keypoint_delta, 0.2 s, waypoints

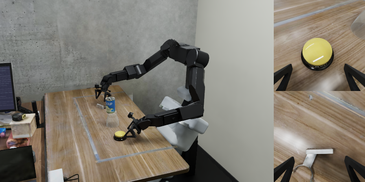R -297 790 1971, -32 87 -38, -76 0 64, 95. L -61 823 1477, -80 58 15, 17 -1 99, 99. Camera 870, 0 34 94, 100 0 0

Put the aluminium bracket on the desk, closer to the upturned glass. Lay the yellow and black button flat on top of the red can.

R501505500506502500500503507 L498495501500498505497497496
